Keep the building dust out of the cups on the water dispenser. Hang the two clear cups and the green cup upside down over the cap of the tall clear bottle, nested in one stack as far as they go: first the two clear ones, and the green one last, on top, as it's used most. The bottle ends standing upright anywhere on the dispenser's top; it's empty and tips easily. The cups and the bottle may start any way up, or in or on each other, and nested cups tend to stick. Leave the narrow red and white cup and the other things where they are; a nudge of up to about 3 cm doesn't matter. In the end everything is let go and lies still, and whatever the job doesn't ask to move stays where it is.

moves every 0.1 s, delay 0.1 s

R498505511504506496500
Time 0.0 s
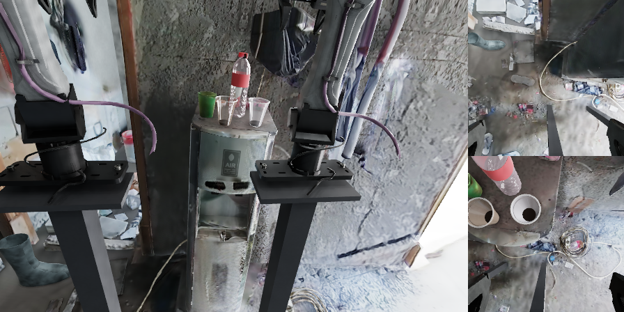C528 R540502431494589545599500514090 L403501413493589545599499517090

R496511521508513492500
R485518520512516491500
R478517516517517492500
R476514512521518493500
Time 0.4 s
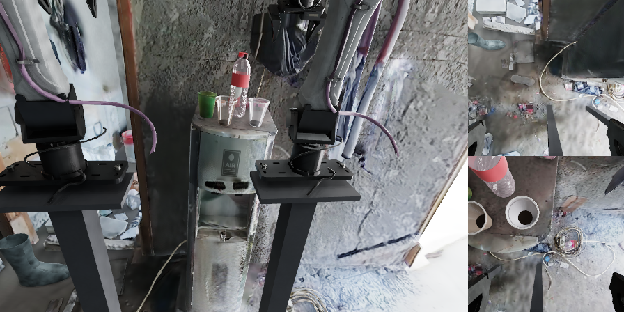C528 R535510433502589546599493509090 L403501413493589545599499517090

R477510511524518496500
R477510511525518498500
R477511510525517500500
R484503510522515501500
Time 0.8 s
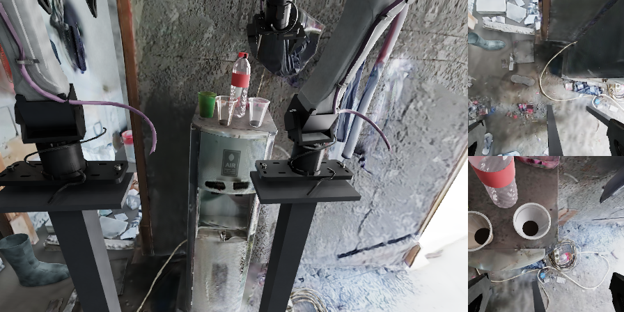C528 R525519433512581558599485500090 L403501413493589545599499517090

R484502510523513503500
R480503509524512504500
R474510504524511505500
R479504505521510505500
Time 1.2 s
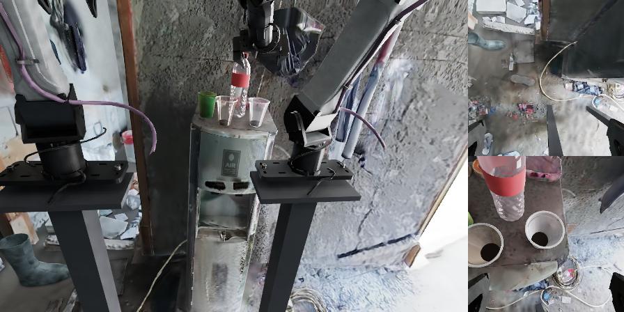C528 R517526432517570569598485492090 L403501413493589545599499517090

R481506507522511506500
R480510508522510505500
R475518505523509505500
R480511505520508505500
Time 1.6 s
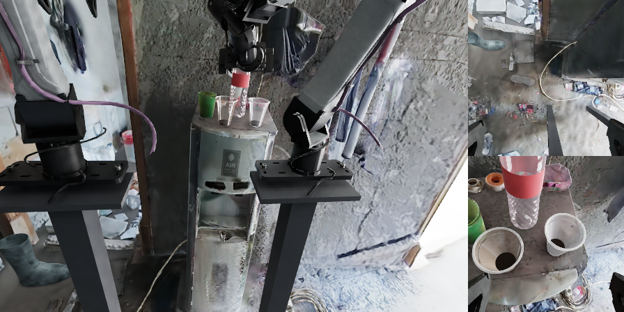C528 R508534432518559578598488486090 L403501413493589545599499517090

R482509507520510505500
R481510507521510505500
R479520505521510503500
R487513504517508503500
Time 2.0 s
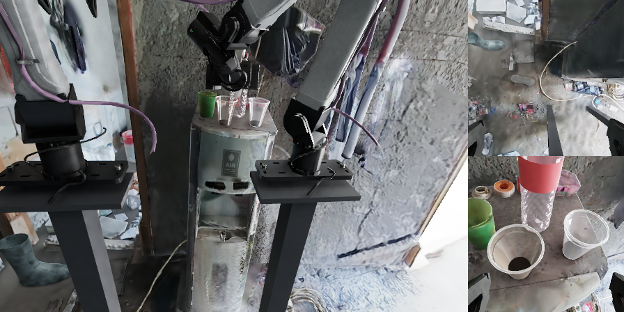C528 R501542432522548585598489481090 L403501413493589545599499517090

R488512506518509503500
R487512507519510502500
R485520505518510500500
R486521506518510499500
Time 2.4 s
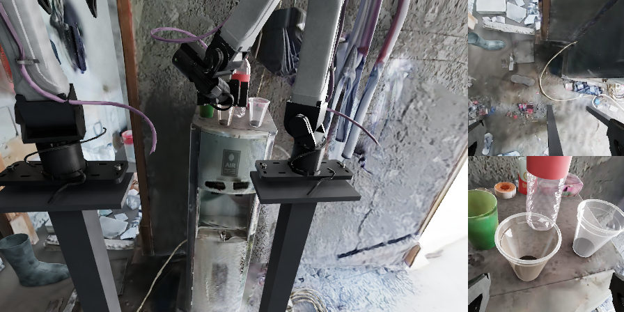C528 R497552432527538588596488475090 L403501413493589545599499517090

R485511510520510502500
R485505511520509503500
R488503509519509503500
R491501508517508502500
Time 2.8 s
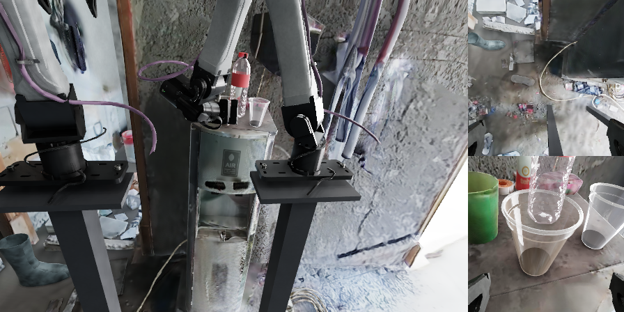C528 R493562435534527590594488468090 L403501413493589545599499517090

R493500506516508502500
R496498504513506501500
R498497503512506501500
R499498503512505500500
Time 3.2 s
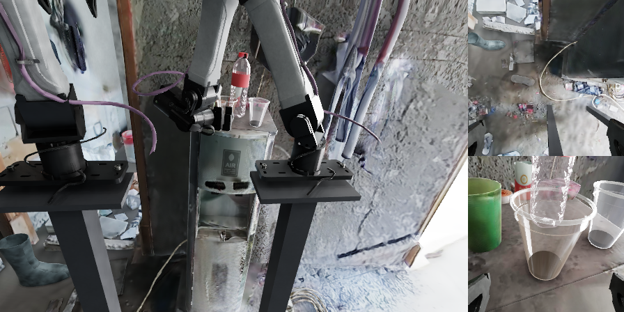C528 R491564437539519590592493461090 L403501413493589545599499517090

R498500503512506500500
R499500503511506499500
R499498504511506499500
R502497502510506499500
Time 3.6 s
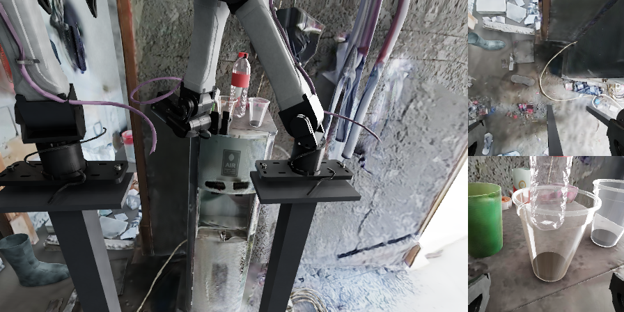C528 R489566438542512590591498458090 L403501413493589545599499517090

R504499501508505497500
R504498500507504497500
R504497500505503497500
R504496499504502497500
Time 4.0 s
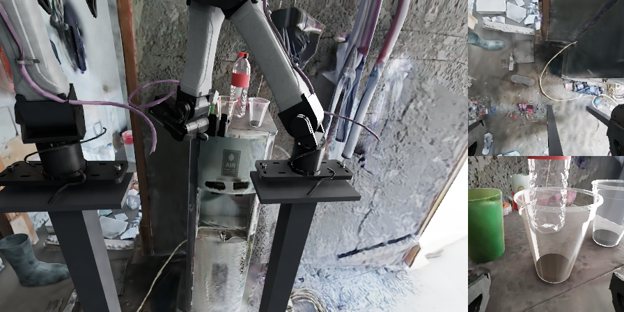C528 R489566439544509589590501456090 L403501413493589545599499517090

R503497499504502497500
R503497499503502497500
R504497498503502495500
R505498498502502495500
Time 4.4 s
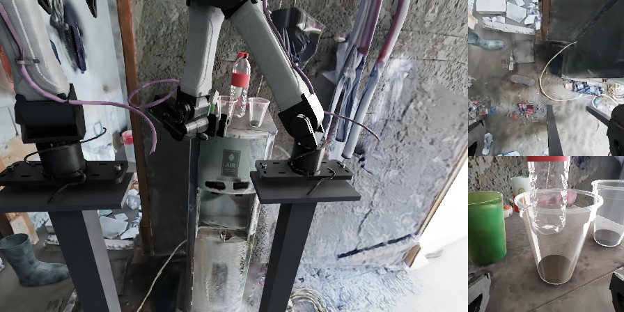C528 R488566439544508589589504455090 L403501413493589545599499517090

R505498498502502495500
R505498498502502495500
R505498498502502495500
R505498498502502495500
R505498498502502495500
R505498498502502495500
R504499498502502495500
R503500499501501496500
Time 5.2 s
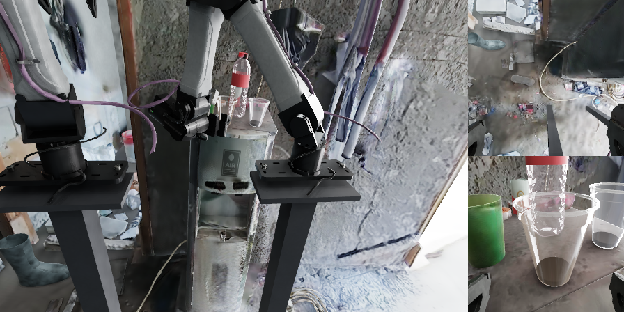C528 R489566439545506589589503455090 L403501413493589545599499517090

hold
hold
hold
hold
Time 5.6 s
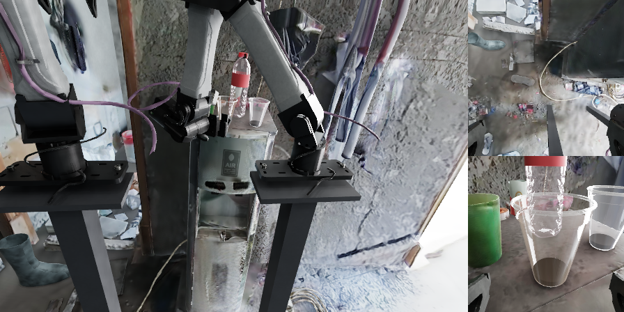C528 R489566439546505589589501454090 L403501413493589545599499517090

hold
hold
hold
R504499505500503499500
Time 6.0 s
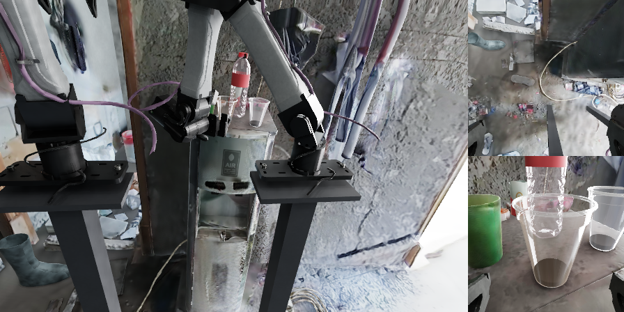C528 R489565439546505589589501454090 L403501413493589545599499517090

R507499511500505499500
R510499516500507499500
R511498519500508500500
R512499517500507500500
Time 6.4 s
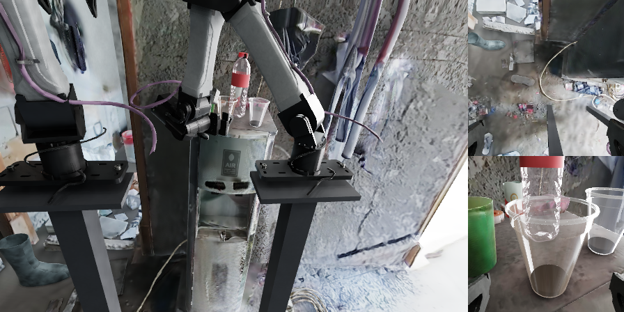C528 R491565442550504587587501450090 L403501413493589545599499517090

R511499515500507500500
R507501510500505500500
R505501509500504500500
R505500508501503500500
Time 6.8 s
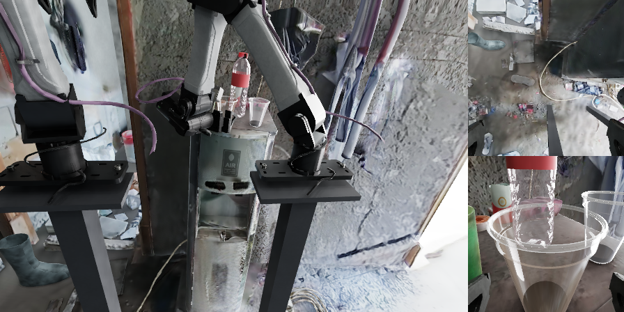C528 R495565446555505583583500445090 L403501413493589545599499517090

R507500508501504500500
R506500506
R504499507501503501500
R503498508501503501500
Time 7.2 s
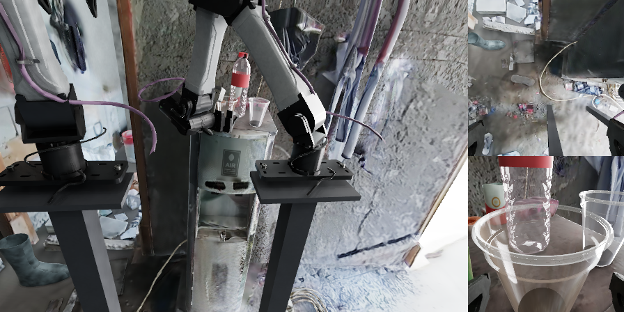C528 R496566448558505581582500442090 L403501413493589545599499517090

R503498507
R503499506
R503501504
R502500504
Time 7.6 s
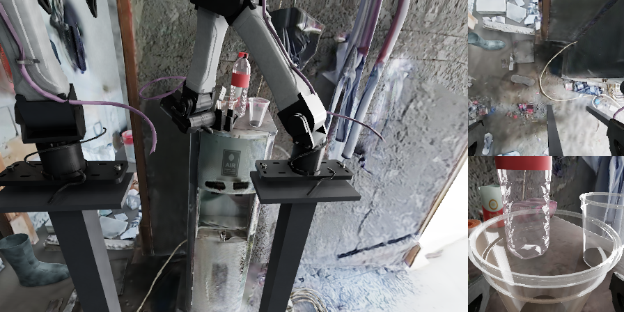C528 R497565449559505580580500441090 L403501413493589545599499517090

R501500503
R502500502
R502501501
R502501501
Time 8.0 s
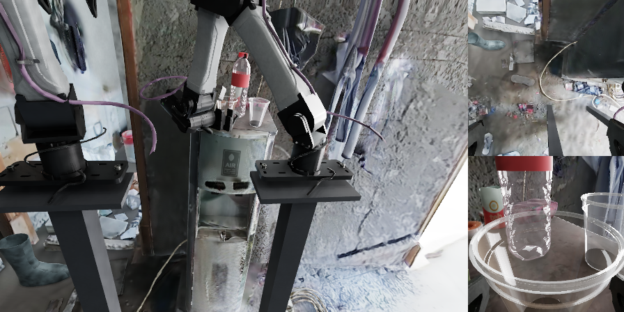C528 R497565450559504580580501440090 L403501413493589545599499517090

R502501501
R502501501
R503502501
R503502501
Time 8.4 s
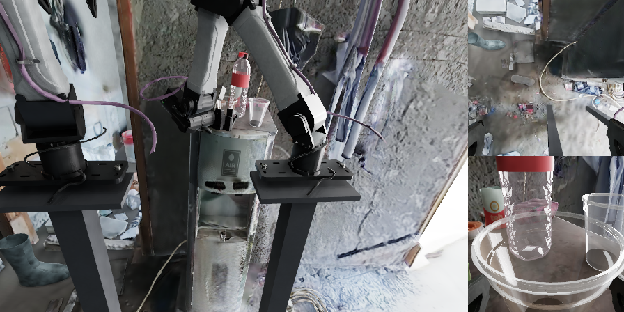C528 R497565450559504580580502441090 L403501413493589545599499517090

R503502500
R503502500
R503501501
R503501501
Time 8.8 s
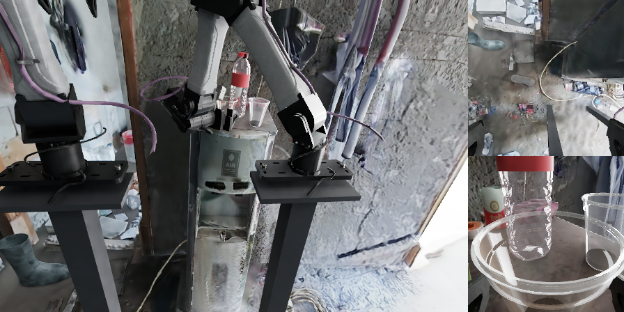C528 R497565450559504580580502441090 L403501413493589545599499517090

R503501501500501499495
R503502500500501499495
R503502500500501500492
R503501500500501500492
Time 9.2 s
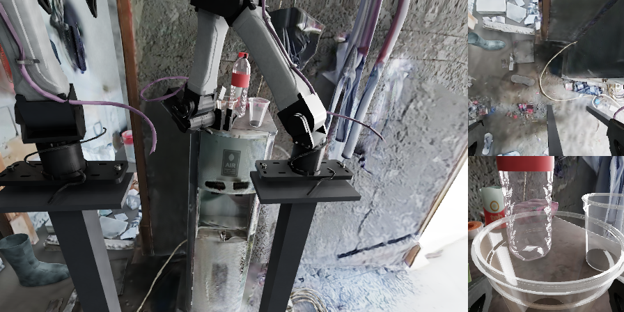C528 R497565450559504580580501441084 L403501413493589545599499517090

R503501500500501500492
R502500501500501500492
R502500501500501500492
R501500502501501501492
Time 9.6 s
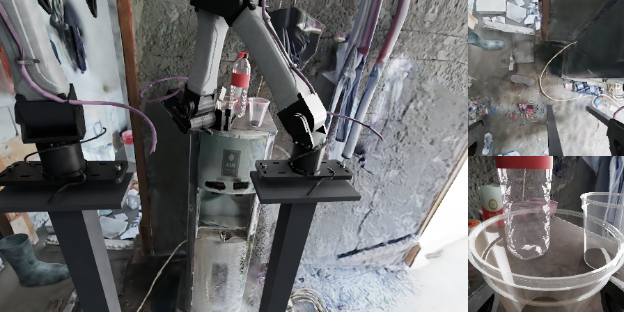C528 R497565450560504580580500440072 L403501413493589545599499517090

R500499502501501501492
R500499502501501501492
R500499502501501501492
R500499502501501501492
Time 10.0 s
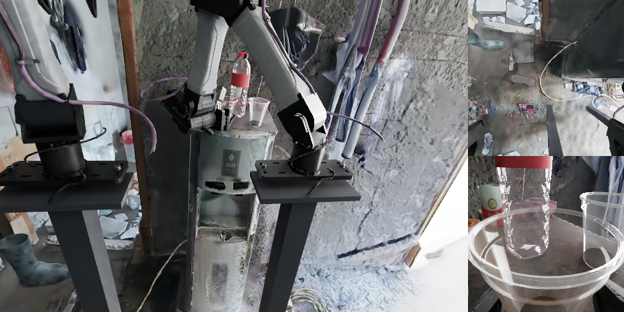C528 R498566450560504580580499440060 L403501413493589545599499517090

R500499502501501501492
R500499502501501501492
R500499502501501501495
R500499502501501501495
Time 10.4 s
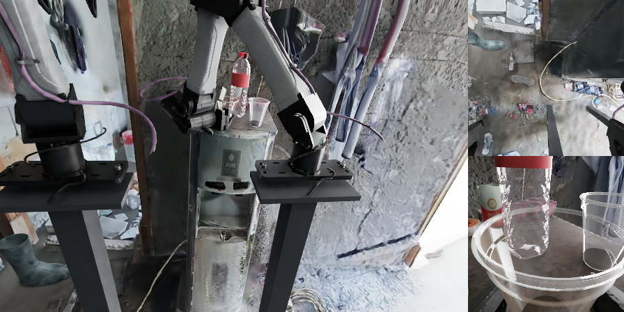C528 R498566450560504580580499440055 L403501413493589545599499517090

R500499502501501501506
R500499502
R500499502
R500499502
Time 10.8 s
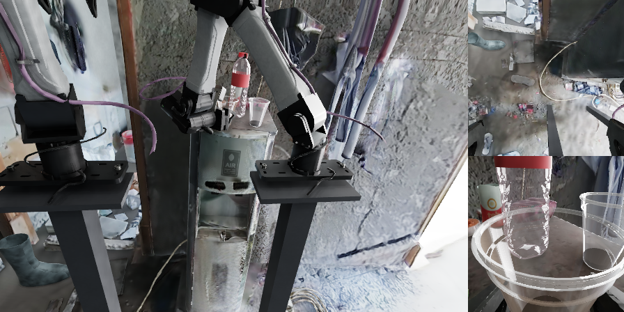C528 R498565450560504580580499440055 L403501413493589545599499517090

R500499502
R500499502
R500499502
R500499502
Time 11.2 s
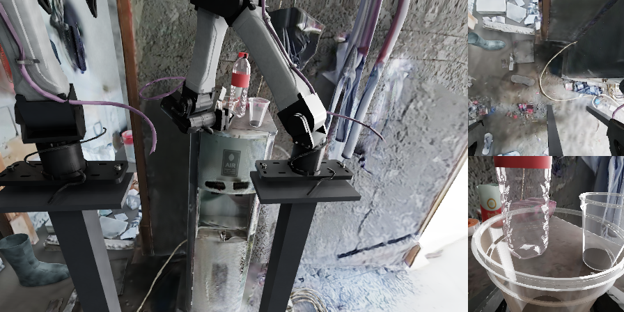C528 R498565450560505580580499440055 L403501413493589545599499517090

R500499502
R500499503
R500499503
R500499503
R499499503
R502490501496500495500
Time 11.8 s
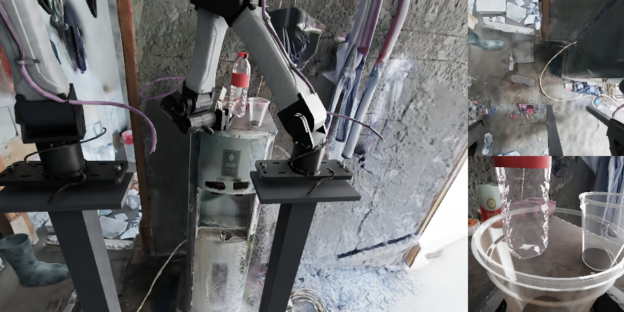C528 R498566450560505580580499440055 L403501413493589545599499517090

R504481499491500487500
R504473499487500482500
R503466500485500479500
R502463502484500478500
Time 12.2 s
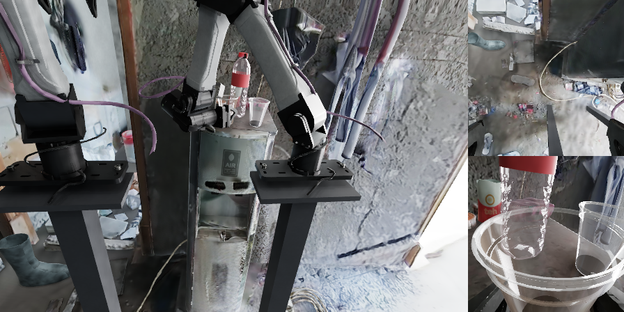C528 R498563449560504580579485441055 L403501413493589545599499517090

R503463503482500476500
R503463504482500475500
R502462505482500476500
R501461505482500476500
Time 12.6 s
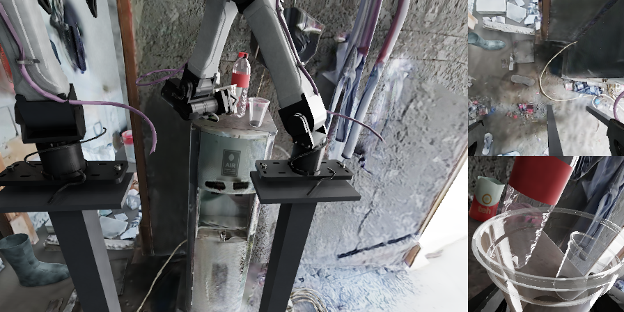C528 R499555449561504579573457447055 L403501413493589545599499517090

R501460505483501476500
R501460505482501476500
R502460505482501476500
R504460504482501476500
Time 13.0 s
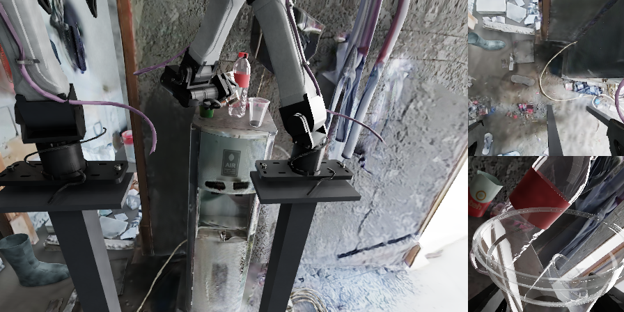C528 R499546450561504579560432457055 L403501413493589545599499517090

R505460503482501476500
R505460503482501476500
R505459503482501476500
R505459503482501477500
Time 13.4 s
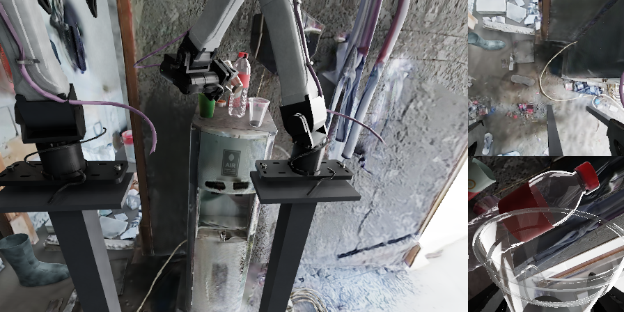C528 R500538451563504578541413472055 L403501413493589545599499517090

R505459503483501477500
R506459503483501477500
R506459503482501477500
R507459503482501477500
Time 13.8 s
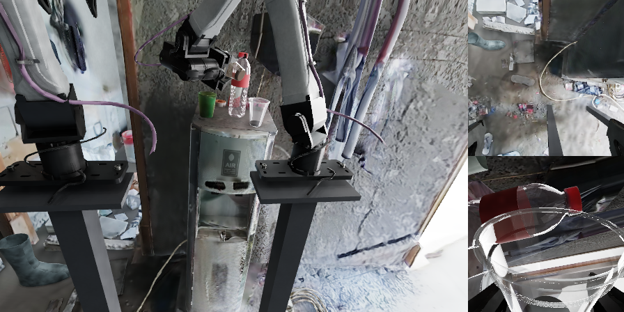C528 R501530452564504577520403489055 L403501413493589545599499517090

R506458503483501478500
R507459503483501478500
R507460503483501478500
R508461504482501478500
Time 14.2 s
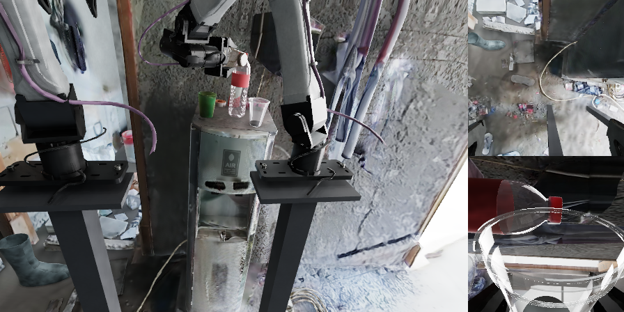C528 R501522453565504576498400507055 L403501413493589545599499517090

R508461504482501478500
R508462504482501478500
R508462504482502479500
R508463505482502479500
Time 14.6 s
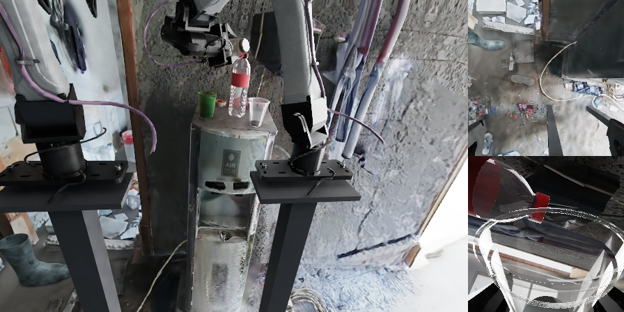C528 R502515455566504575476406526055 L403501413493589545599499517090

R508465505482502479500
R509470506481502478500
R509476506480502477500
R508479508479502477500
